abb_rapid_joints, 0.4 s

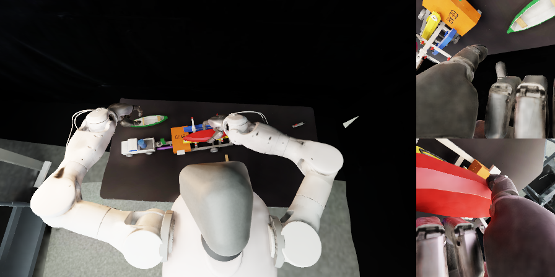R joints 95 -30 -10 96 -63 19 -29, 429 55 185, -28 31 -91, -95 -25 20, 54, tips -49 -67 196, -46 -134 200, -20 -80 98, 0 -81 92, 18 -88 81. L joints 127 -75 -49 85 -77 13 11, 490 389 219, 3 -35 -94, 99 13 -2, 23, tips -41 80 190, -39 115 195, -16 79 100, 3 80 94, 21 85 83. Camera 67 45 1156, 34 1 -94, 4 -100 0
T_ROB_R: MoveAbsJ [95.0,-30.4,-9.8,96.0,-63.3,18.5,-29.3], vmax, fine, tool0;
T_ROB_R: g_MoveTo 54.3;
T_ROB_R: Set_thumb [-48.6,-66.5,196.2];
T_ROB_R: Set_index [-46.1,-134.2,200.2];
T_ROB_R: Set_middle [-20.5,-79.6,98.2];
T_ROB_R: Set_ring [-0.2,-80.7,92.5];
T_ROB_R: Set_little [18.2,-88.2,80.8];
T_ROB_L: MoveAbsJ [126.6,-75.1,-48.5,84.9,-77.3,13.2,11.3], vmax, fine, tool0;
T_ROB_L: g_MoveTo 23.4;
T_ROB_L: Set_thumb [-41.1,80.0,189.9];
T_ROB_L: Set_index [-38.7,115.3,194.8];
T_ROB_L: Set_middle [-16.2,79.4,100.4];
T_ROB_L: Set_ring [3.0,79.5,93.8];
T_ROB_L: Set_little [21.4,84.9,82.7];

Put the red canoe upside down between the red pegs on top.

T_ROB_R: MoveAbsJ [94.3,-31.1,-12.8,95.6,-65.8,14.9,-24.8], vmax, fine, tool0;
T_ROB_R: g_MoveTo 41.0;
T_ROB_R: Set_thumb [-48.7,-66.3,196.2];
T_ROB_R: Set_index [-45.8,-133.7,200.2];
T_ROB_L: g_MoveTo 26.1;
T_ROB_L: Set_thumb [-40.8,80.7,189.6];
T_ROB_L: Set_index [-38.4,114.6,194.5];
T_ROB_L: Set_middle [-16.1,79.3,100.5];
